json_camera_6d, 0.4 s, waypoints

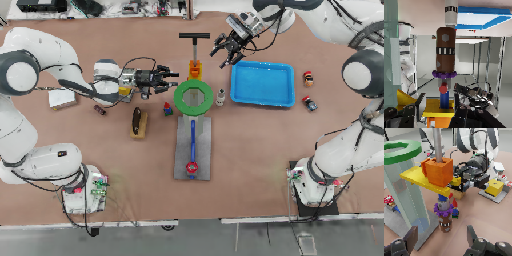R 103 -290 1013, -70 62 36, -52 -79 33, 70. L -70 -216 1036, 100 4 -4, 5 -92 39, 41. Camera 1120, -2 -37 -93
{"right": {"position": [0.103, -0.290, 1.013], "rotation": [-0.484, -0.044, -0.874, -0.522, -0.787, 0.328], "gripper": 0.070}, "left": {"position": [-0.070, -0.216, 1.036], "rotation": [0.021, 0.394, 0.919, 0.049, -0.919, 0.392], "gripper": 0.041}}

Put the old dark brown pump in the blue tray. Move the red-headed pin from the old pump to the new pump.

{"right": {"position": [0.086, -0.274, 1.063], "rotation": [-0.404, -0.032, -0.914, -0.632, -0.713, 0.304], "gripper": 0.070}, "left": {"position": [-0.067, -0.217, 1.035], "rotation": [0.021, 0.369, 0.929, 0.031, -0.929, 0.369], "gripper": 0.040}}
